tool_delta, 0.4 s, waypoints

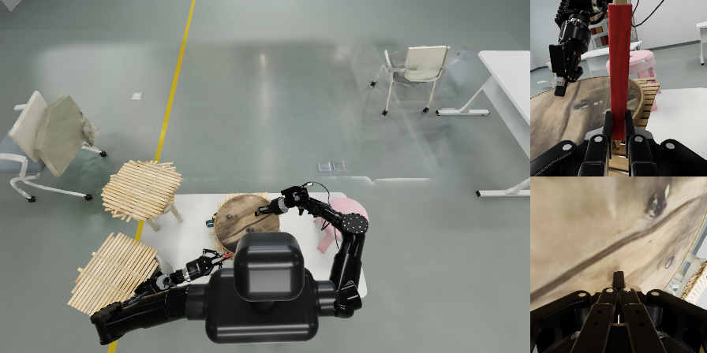R -20 1145 497, -72 69 4, -66 -68 -32, 0. L -146 1123 291, 91 3 41, 39 24 -89, 13. Camera 1431, 1 85 52, 100 -2 0

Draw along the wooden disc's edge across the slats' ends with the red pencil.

R503494501502501500500 L507527533491501500487
